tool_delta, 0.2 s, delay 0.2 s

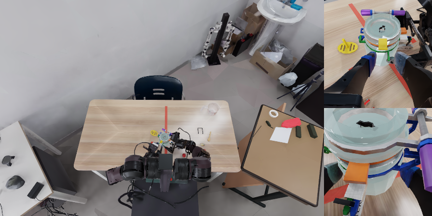R 29 1292 490, -88 35 33, 36 0 93, 83. L -13 1226 434, 49 38 79, 85 -1 -52, 28. Camera 1337, 0 86 51, 100 0 0

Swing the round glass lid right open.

R500500500500500500459 L502499513500500499501
